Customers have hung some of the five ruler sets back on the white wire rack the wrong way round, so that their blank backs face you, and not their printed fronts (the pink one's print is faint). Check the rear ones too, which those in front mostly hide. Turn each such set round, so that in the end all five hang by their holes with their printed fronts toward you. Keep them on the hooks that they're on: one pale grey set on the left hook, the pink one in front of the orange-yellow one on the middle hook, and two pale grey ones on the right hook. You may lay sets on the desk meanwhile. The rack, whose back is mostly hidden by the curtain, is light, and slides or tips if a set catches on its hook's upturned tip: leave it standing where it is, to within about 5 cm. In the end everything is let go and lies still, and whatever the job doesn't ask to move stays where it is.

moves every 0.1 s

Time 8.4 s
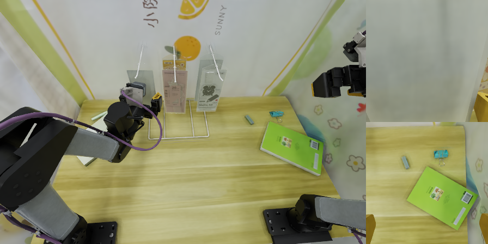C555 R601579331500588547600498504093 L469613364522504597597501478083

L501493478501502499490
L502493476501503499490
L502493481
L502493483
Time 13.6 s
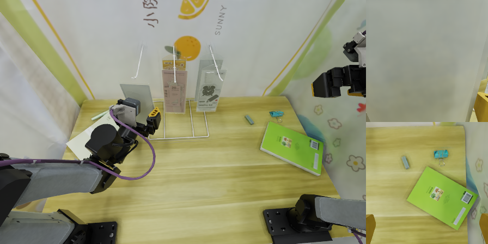C555 R601579331500588547600498504093 L471607342532500595595499468082

L501500491500502500490
L502499491
L501498492500502500490
L502497493
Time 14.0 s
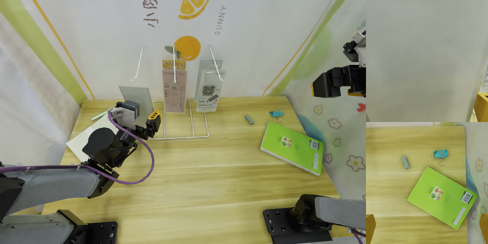C555 R601579331500588547600498504093 L472606339533499594594499467082

L501500495
L501503498
L500506499
L500506500
L500506500
L500506500
L500506500
L500506500
L500506500
L500506500
L500506500
L500505500
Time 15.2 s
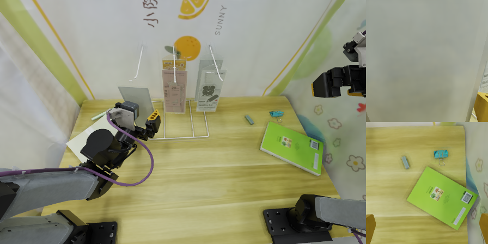C555 R601579331500588547600498504093 L472605338534497594594499466082

L500505500
L500504500
L500503500
L500503500
L500503500
L500503500
L500503500
L500503500
L500503500
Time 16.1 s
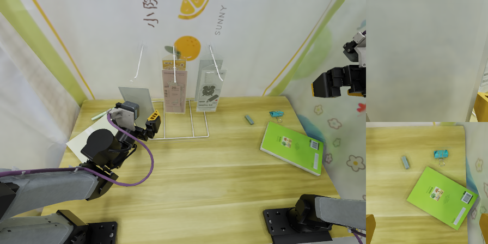C555 R601579331500588547600498504093 L472605338534498594594499466082

L500503500
hold
hold
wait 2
R487502497504494503500 L507500486500508500490
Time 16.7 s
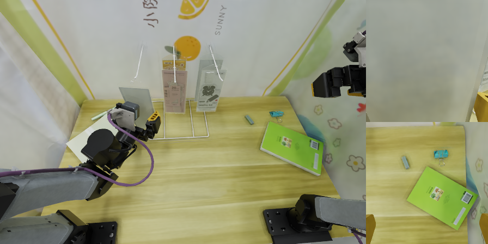C555 R601579331500588547600498504093 L472606338534499594594499466082

R474503493507489507500 L514501472500516501490
R473502493508489507500 L515500472500516501490
R464496493513485509500 L521500475500521501490
R458495495516482511500 L526503478499524501490
